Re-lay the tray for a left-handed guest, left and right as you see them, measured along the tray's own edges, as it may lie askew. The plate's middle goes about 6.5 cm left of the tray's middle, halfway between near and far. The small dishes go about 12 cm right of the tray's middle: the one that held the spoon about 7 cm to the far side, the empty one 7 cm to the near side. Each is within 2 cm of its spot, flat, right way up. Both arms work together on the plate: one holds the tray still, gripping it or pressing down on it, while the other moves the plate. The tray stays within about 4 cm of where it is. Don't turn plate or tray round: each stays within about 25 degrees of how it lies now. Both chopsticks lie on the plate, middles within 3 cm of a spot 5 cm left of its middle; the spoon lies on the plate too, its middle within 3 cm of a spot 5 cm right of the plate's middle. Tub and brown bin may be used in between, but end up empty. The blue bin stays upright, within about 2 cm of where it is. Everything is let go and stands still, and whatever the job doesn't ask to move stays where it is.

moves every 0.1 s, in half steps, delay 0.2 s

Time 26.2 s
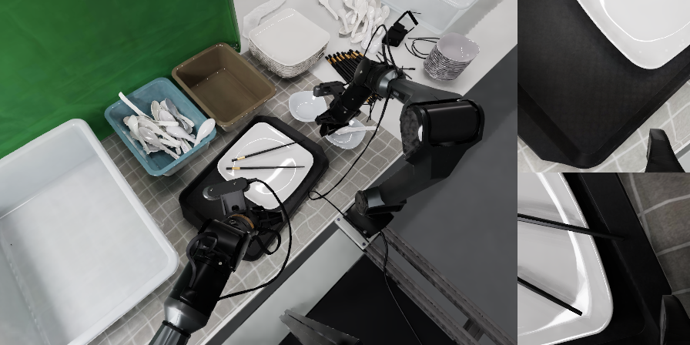C565 R547673362476597494587524543018 L500650290519591538595473516020

R379504523517450475500 L522580485462438506494
R398512521516458479500 L512582484462438506495
R417514517512466484500 L509582481464438508500
R450508514508482491500 L509578481465442506492
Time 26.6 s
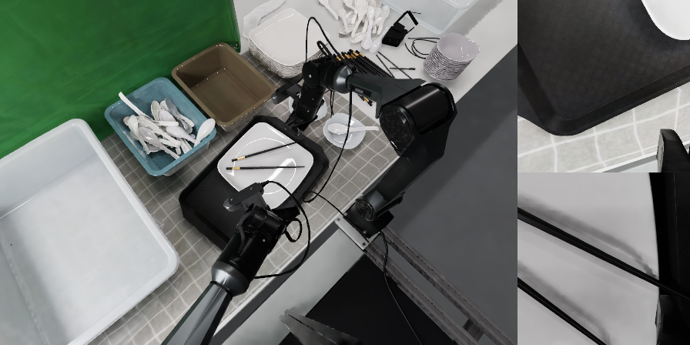C565 R527674364494600497571507570022 L507663288510597522585481548009

R475498513505494497500 L509574481465444506494
R488494511 L508546483476462503500
R489492512504502504500 L506522487487480502500
R489492512504502504500 L502504491494492500500
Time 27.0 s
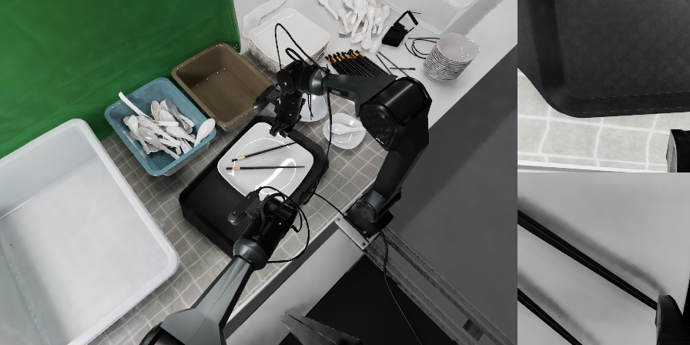C565 R520677365501600498562501578022 L508676286501600506566494575000

R489492512504502504500 L503502494
R491494510 L503502494
R495496506 L501502493
R496498504 L501502493
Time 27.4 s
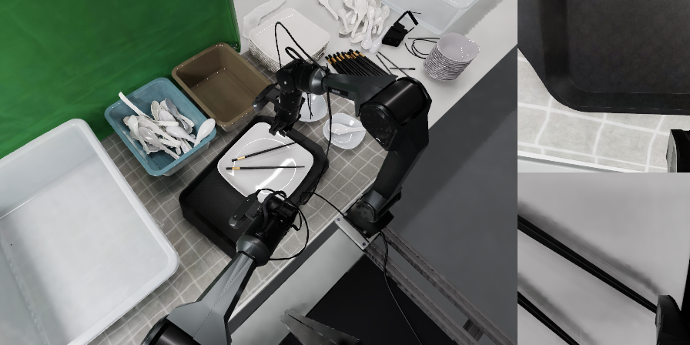C565 R520676365500600499563500578022 L509677286501600504562496578000

L501502496
hold
hold
hold
